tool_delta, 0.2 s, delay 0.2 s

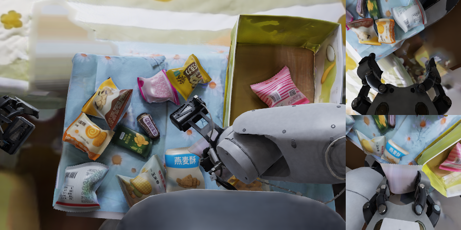R 90 864 63, -16 99 4, 76 10 65, 66. L -338 881 96, 39 88 -27, -56 -1 -83, 120. Camera 1054, 0 99 16, 100 0 0

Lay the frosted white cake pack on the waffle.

R449505494499497484496 L500500500500500500501
